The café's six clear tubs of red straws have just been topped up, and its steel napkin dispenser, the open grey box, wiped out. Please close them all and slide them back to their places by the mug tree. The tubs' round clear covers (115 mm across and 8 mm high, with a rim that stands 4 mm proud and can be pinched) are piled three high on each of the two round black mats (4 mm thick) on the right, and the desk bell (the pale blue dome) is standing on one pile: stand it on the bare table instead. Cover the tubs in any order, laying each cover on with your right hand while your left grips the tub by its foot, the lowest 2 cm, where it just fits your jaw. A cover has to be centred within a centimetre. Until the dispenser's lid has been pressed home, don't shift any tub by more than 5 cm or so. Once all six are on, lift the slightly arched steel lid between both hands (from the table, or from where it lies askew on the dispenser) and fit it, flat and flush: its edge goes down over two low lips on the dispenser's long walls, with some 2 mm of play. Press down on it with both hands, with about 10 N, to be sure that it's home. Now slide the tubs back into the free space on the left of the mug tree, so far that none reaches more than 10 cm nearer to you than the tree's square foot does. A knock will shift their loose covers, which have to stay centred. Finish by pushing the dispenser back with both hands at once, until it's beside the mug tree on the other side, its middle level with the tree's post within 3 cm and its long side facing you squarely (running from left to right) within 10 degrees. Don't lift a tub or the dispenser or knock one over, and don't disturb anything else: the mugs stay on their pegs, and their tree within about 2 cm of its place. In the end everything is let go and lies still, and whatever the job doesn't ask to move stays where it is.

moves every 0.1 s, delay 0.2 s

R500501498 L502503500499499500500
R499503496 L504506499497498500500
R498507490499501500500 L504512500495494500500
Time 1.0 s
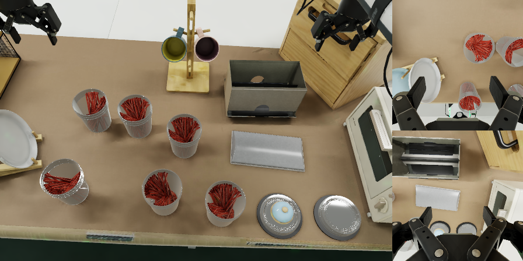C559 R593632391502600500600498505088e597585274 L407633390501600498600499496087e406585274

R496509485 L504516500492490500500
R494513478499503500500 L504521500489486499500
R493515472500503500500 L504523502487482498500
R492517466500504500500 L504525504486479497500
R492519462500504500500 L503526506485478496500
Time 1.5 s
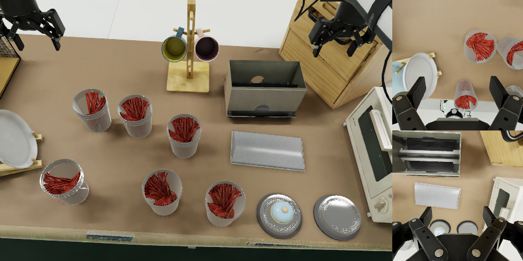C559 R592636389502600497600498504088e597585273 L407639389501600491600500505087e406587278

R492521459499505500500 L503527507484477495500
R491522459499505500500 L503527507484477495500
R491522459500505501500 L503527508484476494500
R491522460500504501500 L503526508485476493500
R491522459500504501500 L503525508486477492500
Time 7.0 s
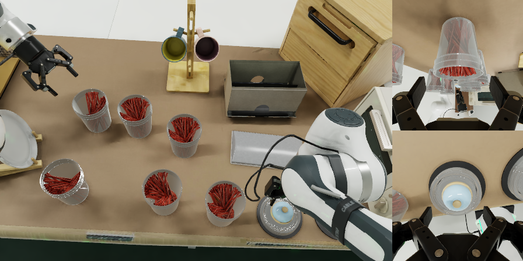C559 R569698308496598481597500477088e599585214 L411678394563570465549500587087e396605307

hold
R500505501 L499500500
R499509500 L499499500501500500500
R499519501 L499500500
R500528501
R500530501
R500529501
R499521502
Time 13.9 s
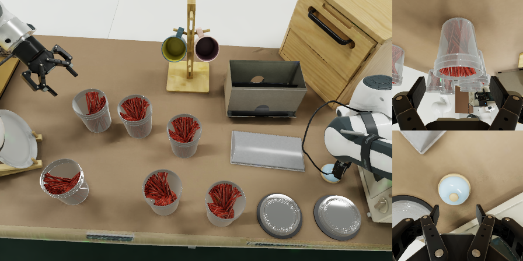C559 R620704339518597484568500574058e601580247 L411678394563570466549499587087e396605306

R502486454493502490492
R501489463495502492500
R501492465496502492500
R501494468496502493500
R501495471497502494500
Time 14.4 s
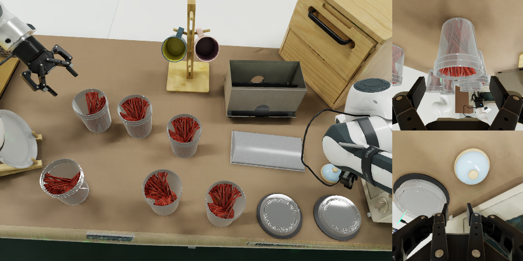C559 R621700328526593475567501574036e600580240 L411678394563570466549499587087e396605306

R500497474498502494500
R500498477498502494500
R500498479498502495500
R500497483499502496500
R500498485499503496500
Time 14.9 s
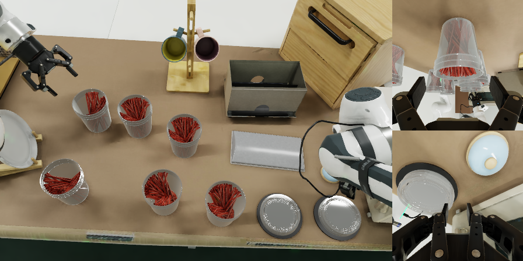C559 R621701321531590471567501574036e600580238 L411678394563570466549499587087e396605306

R500499487500503496500
R500500488500502496500
R500500490500502497500
R500501492501502498500
R499499494501502498500
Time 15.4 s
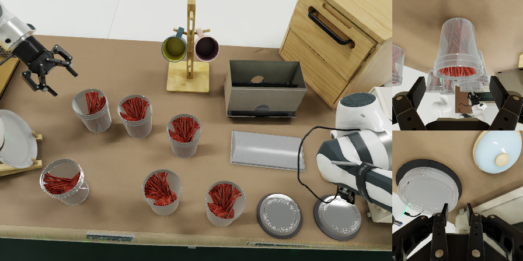C559 R621703318533589469567502574036e600580237 L411678394563570466549499587087e396605306

R499499495501502498500
R499498496502502498500
R499498497502502498500
R499497497502502498500
R499497497502502498500
R499497497
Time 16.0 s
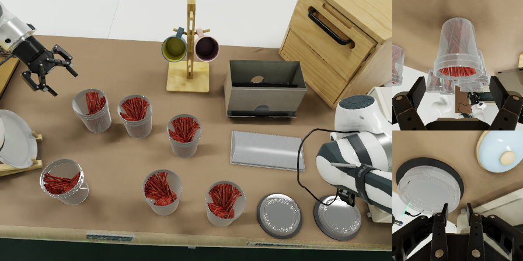C559 R621704317533589468567502574036e600580237 L411678394563570466549499587087e396605306

R499497497
R500497498
R500498498
hold
hold
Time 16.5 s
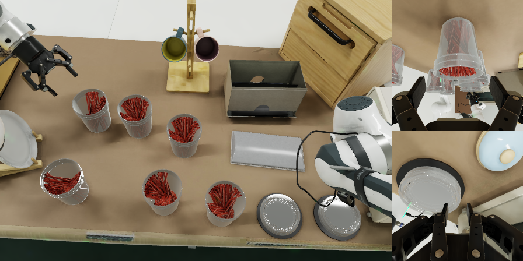C559 R621703316534589469568499573036e599580236 L411678394563570466549499587087e396605306

hold
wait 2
R500504500
R500507501
R500511501
R500513502
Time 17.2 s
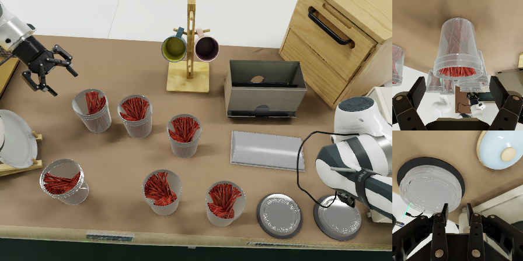C559 R621703316534589469569499573036e599580235 L411678394563570466549499587087e396605306

R500515502
R500515502
R500513503
R500512503
R500511504499500501500
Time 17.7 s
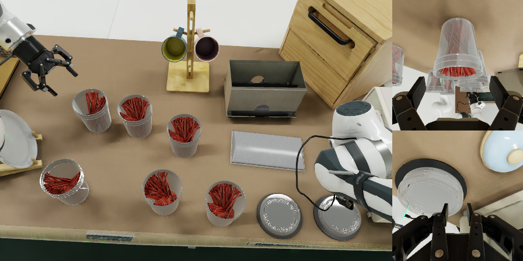C559 R621706315534589469568499573036e599580236 L411678394563570466549499587087e396605306

R501509504
R501507504
R501506504499500500464
R500505504499500500464
R500505504499500500465
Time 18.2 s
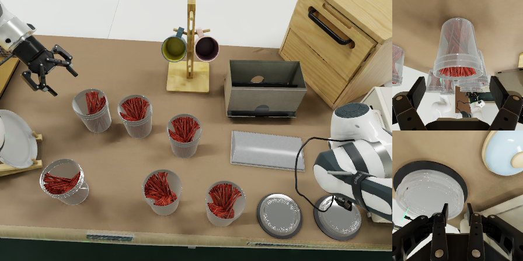C559 R621708315534589469568500573036e599580238 L411678394563570466549499587087e396605306

R500505503499501501482e500499509
R500505503499501501489
R500505503499501501490
R500505503499500501490
R500505503
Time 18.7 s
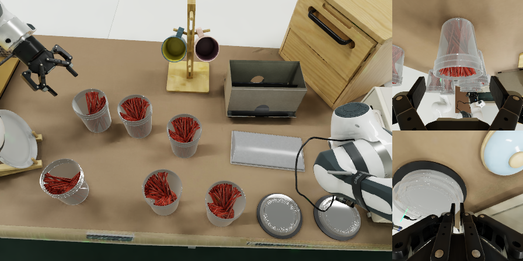C559 R621708315534589469568499573011e599580238 L411678394563570466549499587087e396605306

R499505503
R499505503
R499505503
R499505503
R500503503 L501503500
R500502503 L502507500
R497497504499501501490 L504516500
R494492505499502500490 L506525499
R485483507499506500490 L509534497
R476475508499509500490 L511539495
R464469508499513501490 L511538493
R457467509499514501490 L511535492
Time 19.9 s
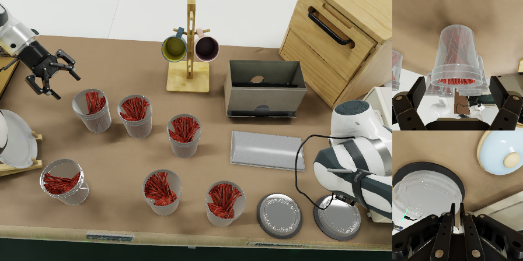C559 R621706317534589469570498572011e599580238 L411685395562570465548501588087e397606308

R457469508498514501490 L510529492
R456470507498515502490 L510525492
R454472507497516502490 L510523492
R452472508497516502490 L510523493
R460478507497513501490 L509519494
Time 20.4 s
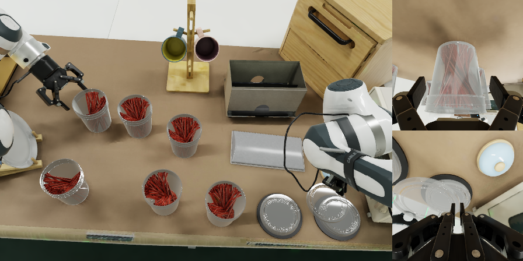C559 R610696320530589466579497561011e598580238 L414696393562570465548502588087e398608309

R459477507497513501490 L509518494
R456476507497514501490 L510518494
R452473508497516502490 L511518493
R458477507497513502490 L510515494
R458476507497513502490 L511514494
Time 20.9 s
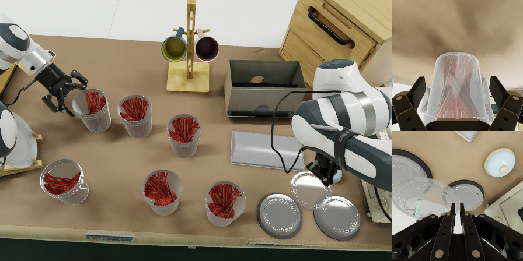C559 R596688324522589461589497545011e597579242 L416704392561570464549502587087e399608310

R456475506496514502490 L512513494
R451472507496515502490 L514513493502499498500
R458476506497512502490 L513510494502499498500
R457475506497513502490 L513510494503499498500
R456474506496514502490 L513509494503499498500
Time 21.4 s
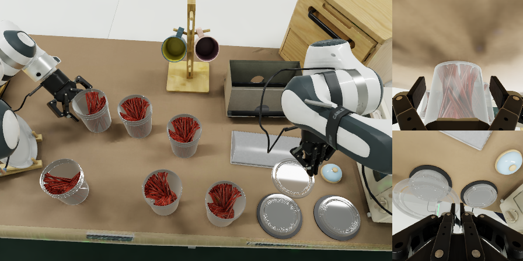C559 R583680328515590458596498529011e595579246 L418709390561571464549503587087e400608310

R451472507496515502490 L514509493503499497500
R458476506496512501490 L513506493502499497500
R457475506496512501490 L512504494502499497500
R455474506496513501490 L511503495503499497500
R451471506497515502490 L511504495503499497500
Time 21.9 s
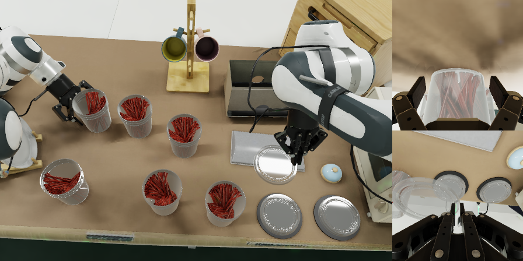C559 R570673331507590457599498513011e594580250 L421712389560571463549503587087e401608310

R459475505497512502490 L510503495503499498500
R458474504496512502490 L509501495502499498500
R456473505496513502490 L508500496502498498500
R451470506496515502490 L507499496502498497500
R458474504496512502490 L507499496502498497500
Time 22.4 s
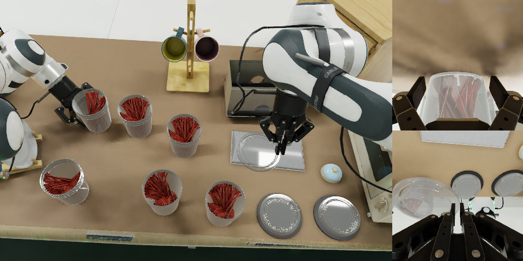C559 R558665335500590457600498496011e593580254 L422714388560571463550503587087e402608310

R458473504496512502490 L507498496503498497500
R456473504496512502490 L506498496502499498500
R452470505496514502490 L505497495
R459474503496511501490 L504496497
R457474503496511501490 L503498498
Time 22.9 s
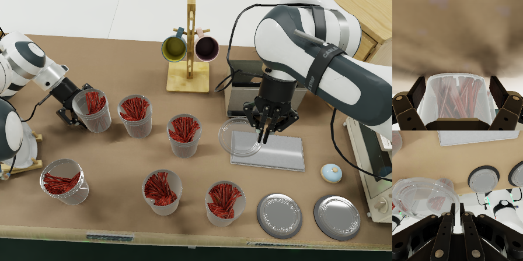C559 R545657339491590458598499479011e592581258 L424715388562570465549501587087e402608309

R455474504496512502490 L502499499
R452473505496514502490 L502500499
R448475506496515502490 L502500500
R446477507496516502490 L502500500
R454483505496512502490 L502500500
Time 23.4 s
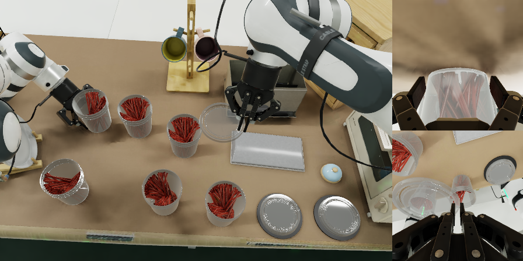C559 R532650343484590460593500462011e590582261 L425714387562570465548500587087e402606308

R454489507497512502490
R452493508497513502490
R447499509498515502490
R444504508498516502490
R442508508498517503490
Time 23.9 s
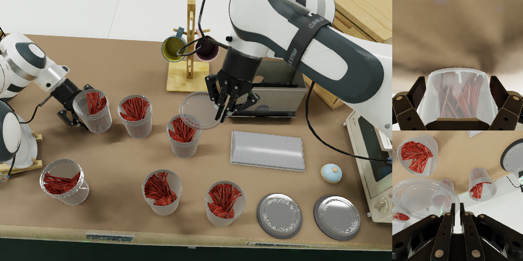C559 R519646346478590462585499448011e588583266 L425714386562570465548500587087e402606308

R453506505497513503490
R454506505497513503490
R452506506497514502490
R447507507497516502490
R454504503497512502490
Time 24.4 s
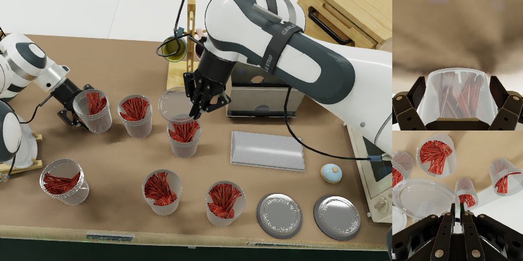C559 R503651351470590469572500431011e585585270 L425714386562570465549500587087e403606308

R452505503497513503490
R451506505497514503490
R446507507498516503490
R454506504497512502490
R453506503497513502490
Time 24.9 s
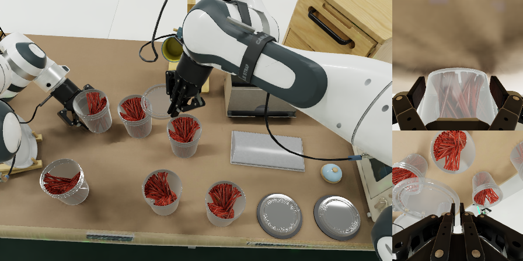C559 R489655356464590475558501419011e581587273 L425714386562570465549500587087e403606308

R452507505497514502490
R448509507498516502490
R456507505498512502490
R455509505498512501490
R453509507498514501490
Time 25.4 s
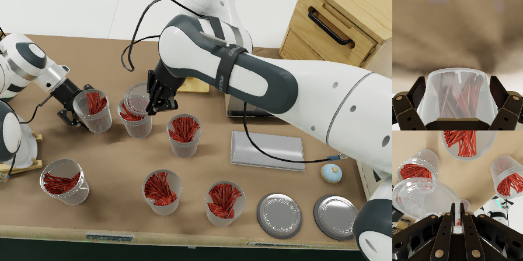C559 R475659359459589481544501410011e577589277 L425714386562570465549500587087e403606308

R449511509499516500490
R456509506499512500490
R458509506499511500490
R459509507499512500490
R458509509499513500490
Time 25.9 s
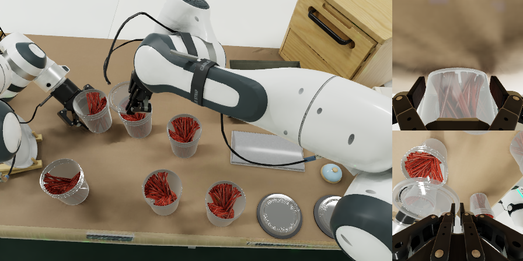C559 R460663362455589489526501403011e571594281 L425714386562570465549500587087e403606308

R456511509499513500490
R454512509499514500490 L500500501500500500460
R454512509499514500490 L500501501500500500460
R453512509499514500490 L500501501500500500460
R453512509499514500490 L500501500500500500460
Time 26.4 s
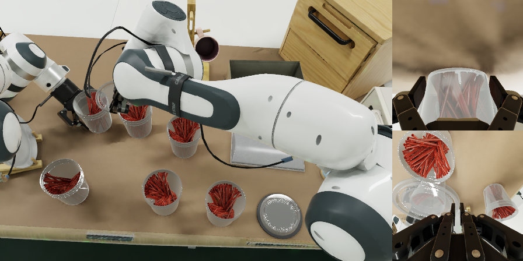C559 R447667366454589496509501400011e564600285 L425714386562570466549500587085e403606308

R453512509499514500490 L500501500500500500460
R452512510500514500490 L500501500500500500460
R463508507500510500490
R465509506500509500490
R469509505500508500490
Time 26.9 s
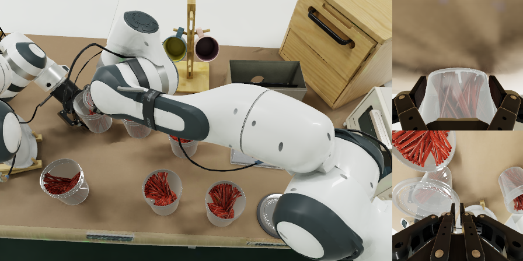C559 R434672370454589504491500400011e555608288 L425714387562570466549500587084e403606308

R472508505500507500490
R474509503500506500490
R477509501500505500490
R479509500500504499490
R482507499501503499490
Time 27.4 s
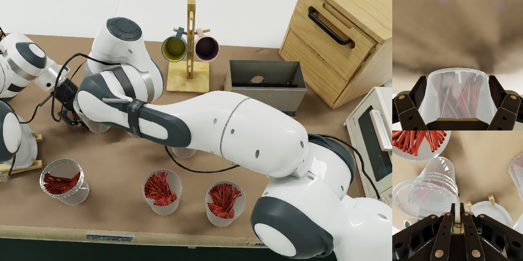C559 R426675373454589508482499402011e549616290 L425714387562570466549500587084e403606308

R484507498
R486508497500502499490
R487508497
R489507496
R491507495
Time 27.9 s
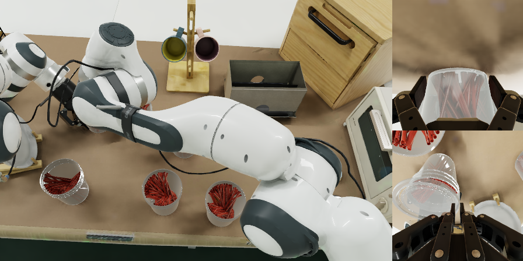C559 R423678374455589510478500402011e545620291 L425714387562570466549500587084e403606308

R492505495
R492502495
R492501495e492504493
R492500494e492504493
R491500492
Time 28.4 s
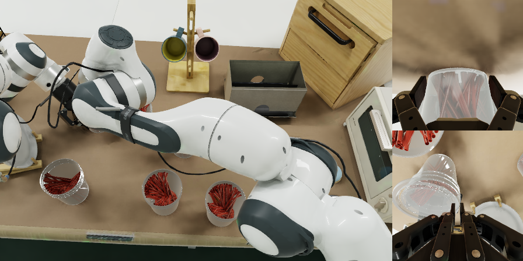C559 R423680375455589510477500403011e544622291 L425714387562570466549500587084e403606308

R490500490
R492500491
R496500495
hold
hold
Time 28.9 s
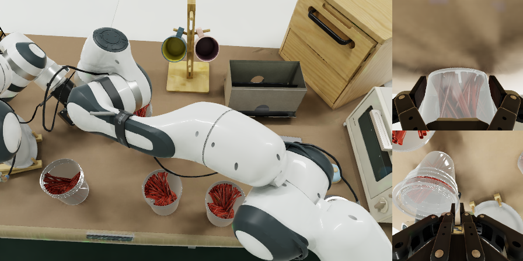C559 R420680374455589511477501403011e543623290 L425714387562570466549500587084e403606308

R502500501
hold
hold
hold
R500502499
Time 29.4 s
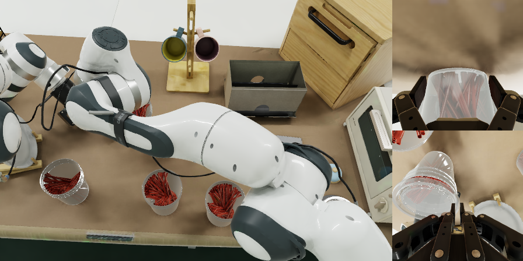C559 R420680374455589510477500403011e542624290 L425714387562570466549500587084e403606308

R500504499 L501500500
R500506500
R500508500
R500506500
R500504500
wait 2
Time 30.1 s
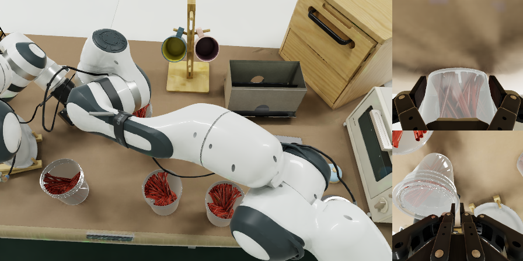C559 R420682374456589510477499403011e542624290 L425714387562570466548500587084e403606308

hold
hold
R500500500501500501514
R500500500501500501511
R500500499501500501511
hold
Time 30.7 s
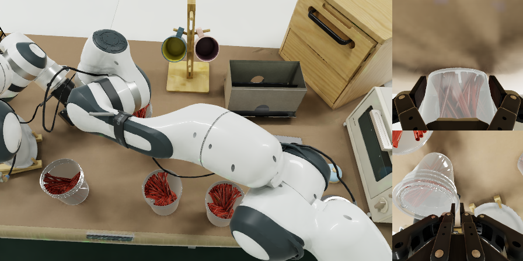C559 R420683374456589510477500403011e542624290 L426714387562570466549500587084e403606308

R501498497
R502496497
R502491497
R502488498
R505483497 L499500500500500500514
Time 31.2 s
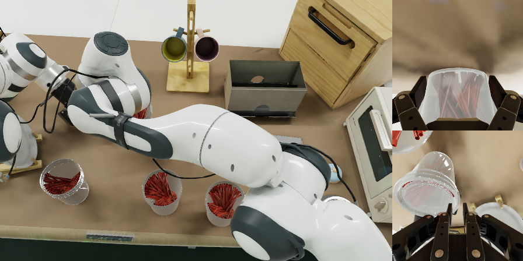C559 R420683374455589511477500403022e542624290 L426714387562570466549500587084e403606308

R509479496499499499500
R519473492499497499500
R529468489498496498500e518463485
R539467486498494498513e526454482 L499496501
R546468484498494497513 L498493502
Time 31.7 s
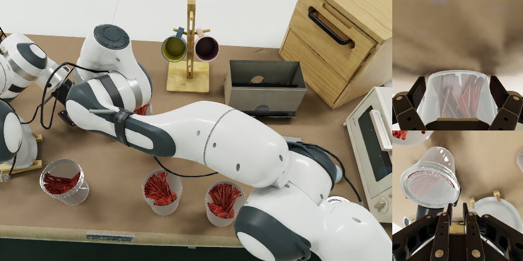C559 R421676374453588512478501402022e544620288 L426715386562570465549500587087e403606308

R547472482499494497513 L497492503
R549475480498494497500 L495489504
R551477479498494497500 L492487504
R552478479498493497500 L490485504
R543483482498495497500 L490486503
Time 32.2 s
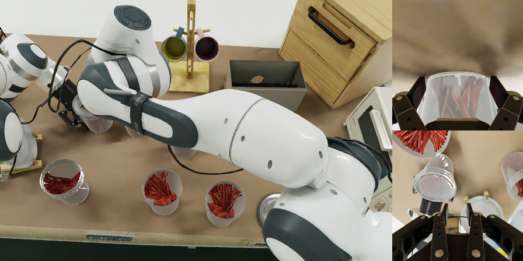C559 R432664370452587508485501401035e553606283 L426714387562570466549500587087e403606308

R542482482498494497500 L489482502
R542481481499494498500 L487478501
R544478481499493498500 L486475501
R538482483498495499500 L487476500
R539480483498494499500 L485472500
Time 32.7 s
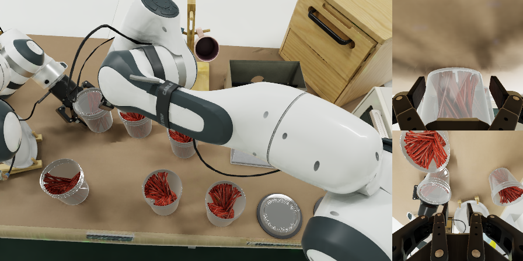C559 R445657365453588505491501400035e562596277 L424713389562571467548498588087e402606308

R541480482498494499500 L484467499
R543479482499493498500 L483463500
R546479481499493499500 L481455500497500501500
R547480481499493499500 L480448499497501501500
R541484483499494499500 L482450498497501502500
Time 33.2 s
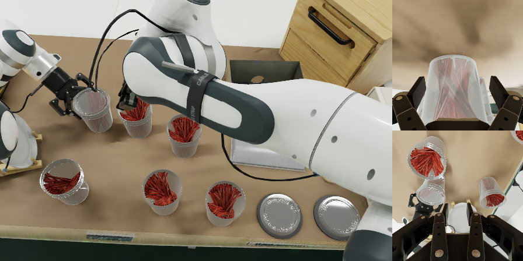C559 R459649359453588501499501400035e572588269 L420705392563570468548496588087e401606308

R541487484499494499500 L485448498497502504500
R542490484499494499500 L488447498498502505500
R533494488498496499500 L491457496498502505500
R534496488499496499500 L496460496499504508500
R536497487499495499500 L502463495501506511500
